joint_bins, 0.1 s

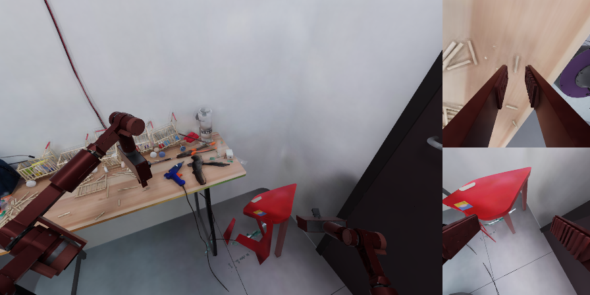R joints 117 -77 -86 -77 16 51 -7, 644 -402 -164, 68 -1 -73, -1 -100 0, 92. L joints 13 83 -49 -57 -42 108 15, 675 330 50, 1 0 -100, -71 -70 -1, 21. Base. Camera 138 -3 647, 79 1 -61, 1 -100 -1

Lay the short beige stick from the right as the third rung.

128 128 128 128 128 128 128 255 129 128 130 129 127 125 139 59 128 128 128
